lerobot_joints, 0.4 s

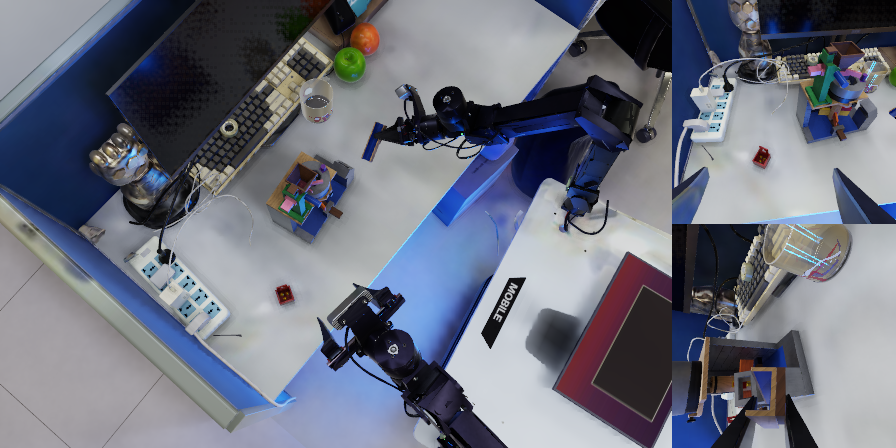R joints 8 98 46 27 -18 60, 456 -184 114, 79 43 -43, -19 -50 -85, 18. L joints -17 58 57 -25 0 1, 336 210 292, 86 -25 -45, -28 -96 1, 84. Camera 269 337 1332, 14 -23 -96, -86 -50 0
{"right_j1.pos": 8.1, "right_j2.pos": 98.1, "right_j3.pos": 46.1, "right_j4.pos": 27.1, "right_j5.pos": -18.4, "right_j6.pos": 60.1, "right_grip.pos": 21, "left_j1.pos": -17.3, "left_j2.pos": 57.5, "left_j3.pos": 56.9, "left_j4.pos": -24.5, "left_j5.pos": -0.4, "left_j6.pos": 0.6, "left_grip.pos": 95}

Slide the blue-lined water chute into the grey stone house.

{"right_j1.pos": 11.2, "right_j2.pos": 103.1, "right_j3.pos": 46.6, "right_j4.pos": 41.3, "right_j5.pos": -14.1, "right_j6.pos": 59.6, "right_grip.pos": 5, "left_j1.pos": -17.3, "left_j2.pos": 57.5, "left_j3.pos": 56.9, "left_j4.pos": -24.5, "left_j5.pos": -0.4, "left_j6.pos": 0.6, "left_grip.pos": 97}
